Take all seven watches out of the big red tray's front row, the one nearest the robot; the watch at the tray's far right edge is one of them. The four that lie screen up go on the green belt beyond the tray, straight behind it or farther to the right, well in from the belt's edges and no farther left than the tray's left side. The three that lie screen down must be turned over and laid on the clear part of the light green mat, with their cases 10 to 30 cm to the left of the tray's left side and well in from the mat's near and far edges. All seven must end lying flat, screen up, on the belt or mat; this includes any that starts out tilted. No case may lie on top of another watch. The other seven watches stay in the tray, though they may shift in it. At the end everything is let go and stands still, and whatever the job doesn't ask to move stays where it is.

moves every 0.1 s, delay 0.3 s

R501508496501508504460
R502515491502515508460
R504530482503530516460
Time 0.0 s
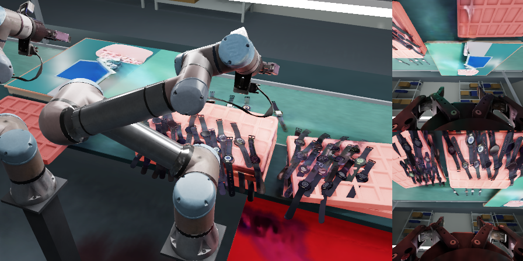C538 R546625489531554578407502536088 L374626552530553579406501535088

R506543475504543523490
R506550470505551528462
R505542475505544523478
R506546472506549525492
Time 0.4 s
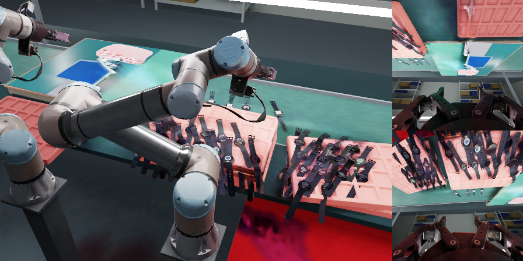C538 R546628487537556574412496547070 L374626552530553579406501535088

R507550469506554527493
R508555466507559530500
R508560464507563532500
R507563462507566534500
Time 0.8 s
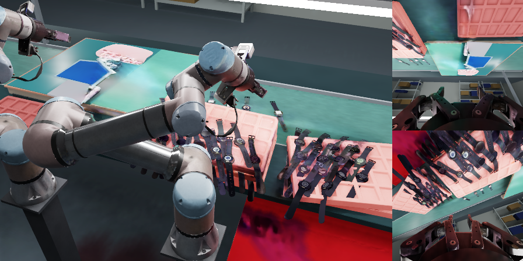C538 R547640481549564560437478575041 L374626552530553579406501535088

R507566460507569535500
R506567460506570535500
R505568460506570535500
R504567460505569535500
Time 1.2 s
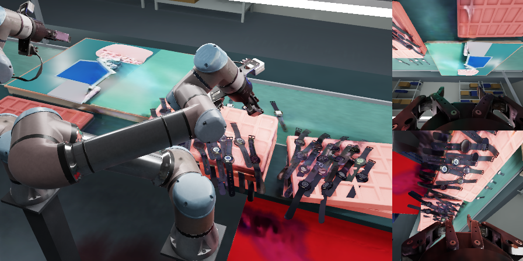C538 R549655472554577535492463593040 L374626552530553579406501535088

R503565461505567535500
R503564462505566535500
R503560464505562533500
R502557467505559532500
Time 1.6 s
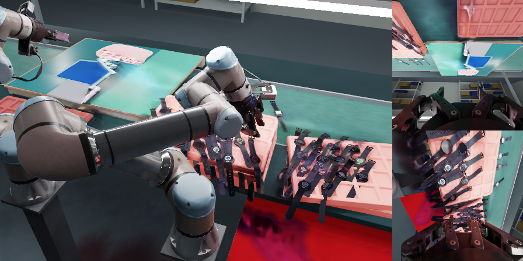C538 R551671463541591511555466576040 L374626552530553579406501535088

R502549472505551527500
R501542476504544524500
R501531482503534518500
R500524486503525514500
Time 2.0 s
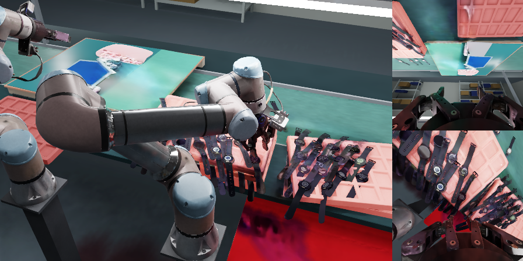C538 R551686454517599499592485537040 L374626552530553579406501535088

R500515491502516509500
R500509495501509505500
R500505498501505503500
R500503499
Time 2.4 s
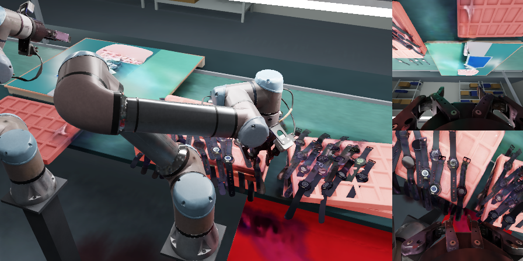C538 R552693450503600499599497512040 L374626552530553579406501535088

hold
hold
hold
hold
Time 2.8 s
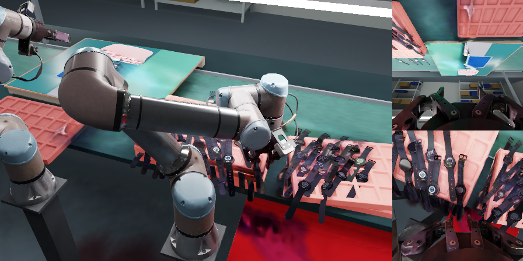C538 R552694449500600500600500506040 L374626552530553579406501535088

hold
hold
R500507500 L512503498497501496480
R500514500 L525507496494502491480
R500524500 L552514491488505482480
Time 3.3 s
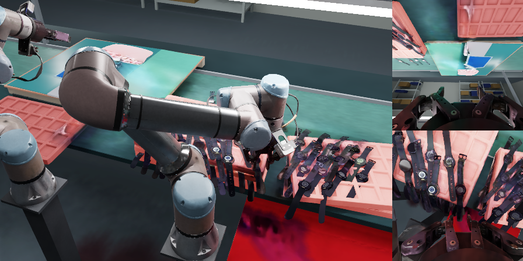C538 R552695449499600500600501506040 L374626552530553579406501535088

R500531500 L574520488483507474490
R500531500 L591525485479508467490
R500529500 L602527482476509464500
R500525500 L607528481475510462500
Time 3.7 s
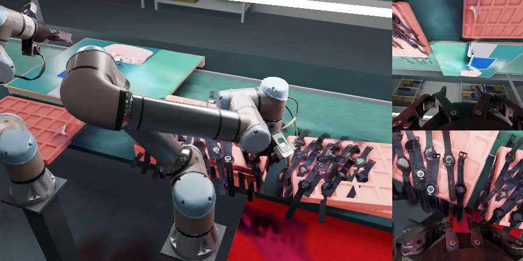C538 R552698449499600500600501506040 L380627551535554576407509536073

R500523500 L609529480474510461500
R500519500 L610529480474510461500
R500517500 L610529479474511460500
R501512500500500499460 L610529479474511460500
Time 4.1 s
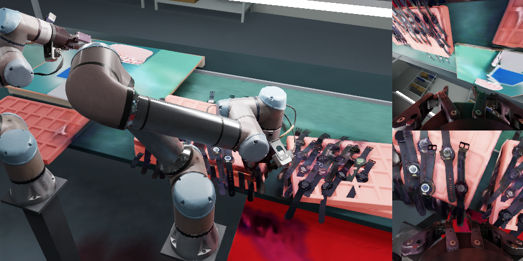C538 R552705449499600500600501506040 L407634547559552561420546538068

R501508500500500499460 L609529479474511460500
R501505500500500499460 L608529479474511461500
R501503500 L607529479474511461500
R500497500499500500470 L601528479475510463500
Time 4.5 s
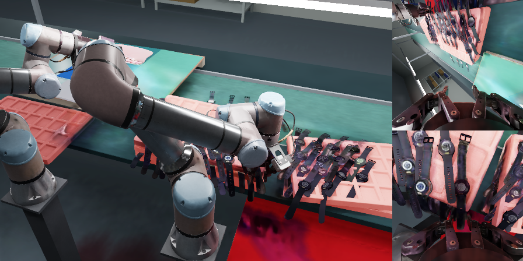C538 R552709449499600500600501506040 L431640544578542547441574532068

R500491500499499500481 L594526480476510465500
R500476500499499500481 L581523483480508470500
R501462500500499500481 L569520485483507474500
R501447500 L552516489487506480500
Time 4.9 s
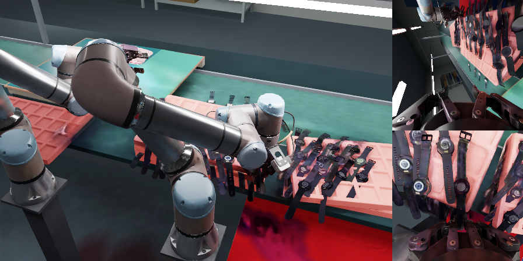C538 R552710449500600500600500505019 L460647539593520532475595515068

R501437500 L538512491490504485500
R500436500 L524508494494503491500
R500439500 L514505496496502495500
R500451500 L508503498498501497500
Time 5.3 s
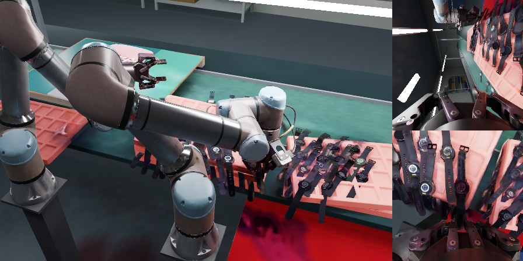C538 R552703449499600500600501506019 L474651536597505525494600504068

R500461500 L504501499
R500474500 L502501499
R500484500
R500490500
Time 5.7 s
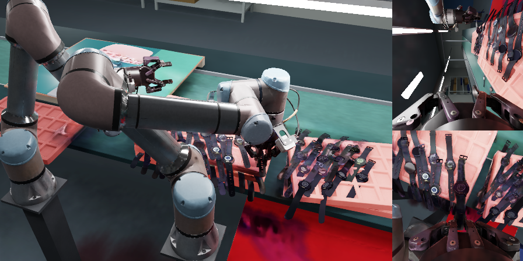C538 R552688449499600500600501506019 L479652535597500523500600500068

R500494500
R500496500
R500497500
R500498500
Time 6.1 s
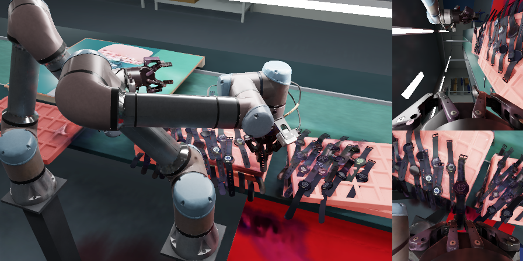C538 R552684449499600500600501506019 L479653535597500523500600500068

hold
hold
hold
R492496510498499506490
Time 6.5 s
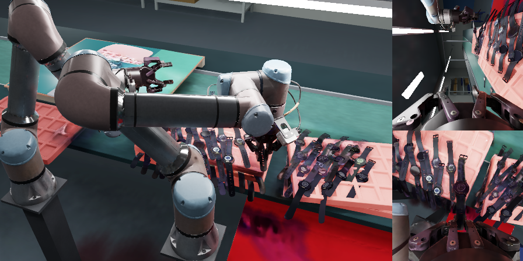C538 R552684449500600500600500506019 L479653535597500523500600500068

R484492519497499512490
R467484538494497525490
R453477553492495535490
R442472566491493543490
R435468573489492548490
